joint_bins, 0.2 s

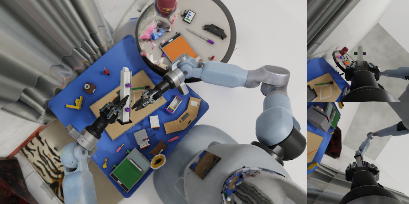R joints -44 47 -8 93 -91 36 50, 405 7 320, 12 98 16, -48 -9 87, 45. L joints 16 -37 29 -91 -90 27 49, 463 3 367, 7 -100 -1, -71 -6 70, 30. Camera 267 52 1304, 10 -11 -99, -73 -69 0

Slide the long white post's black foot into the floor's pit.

145 125 115 122 119 123 138 109 119 131 141 128 122 122 128 0
